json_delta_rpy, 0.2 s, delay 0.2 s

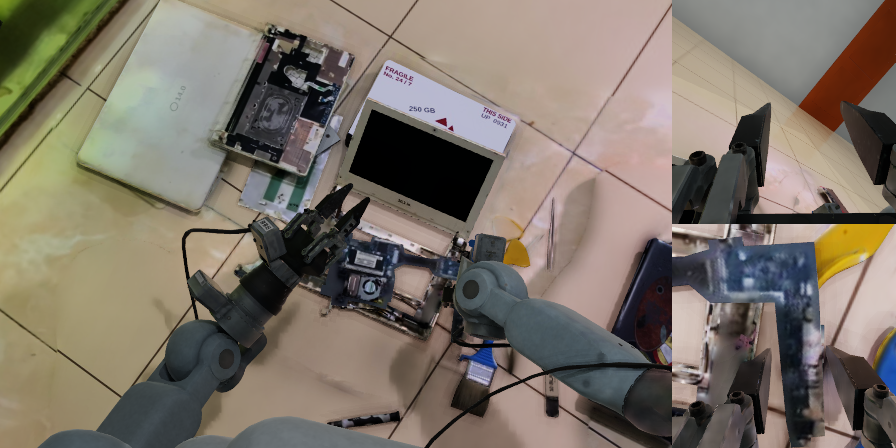R 393 -138 24, 14 1 -99, 5 -100 0, 38. L 428 68 368, 85 -51 16, -48 -60 64, 46. Camera 97 15 1467, 25 6 -97, 23 -97 0

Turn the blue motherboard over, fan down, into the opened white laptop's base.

{"right": {"position": {"x": 2.6, "y": -1.8, "z": -5.7}, "rotation": {"roll": 0.0, "pitch": -0.5, "yaw": 0.9}, "grip": 0.35}, "left": {"grip": 0.44}}
